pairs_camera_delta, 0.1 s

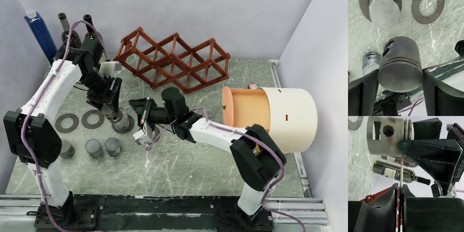R -147 -39 882, -95 -5 31, -25 -46 -85, 2. L -230 -29 892, 30 41 86, 92 12 -37, 57. Camera 944, 4 -52 -85

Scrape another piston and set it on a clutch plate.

R: position x=+0 y=-3 z=-1 rotation rx=+0.2 ry=+0.2 rz=+0.5 grip=-2 | L: position x=-15 y=+8 z=+0 rotation rx=-0.6 ry=+0.8 rz=+0.1 grip=-41
